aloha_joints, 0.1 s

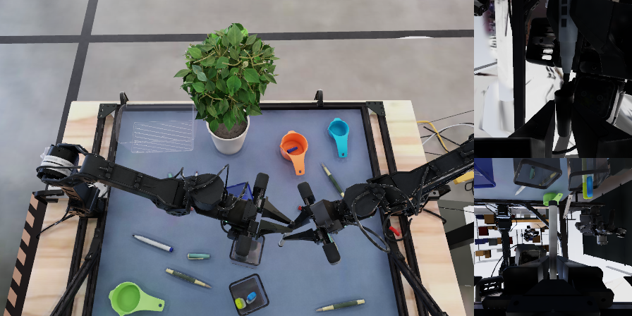R joints 21 66 42 7 4 5, -132 -92 256, -29 91 -30, -96 -28 6, 11. L joints -12 103 72 30 5 175, -126 -83 322, -29 -96 0, 95 -29 -8, 11. Camera -295 29 1035, 41 -1 -91, -1 -100 1
[-0.207, 1.801, 1.258, 0.525, 0.093, 3.060, 0.14, 0.374, 1.147, 0.727, 0.117, 0.069, 0.083, 0.13]

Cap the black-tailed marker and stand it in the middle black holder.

[-0.210, 1.820, 1.220, 0.581, 0.092, 3.058, 0.00, 0.374, 1.147, 0.728, 0.117, 0.069, 0.083, 0.00]
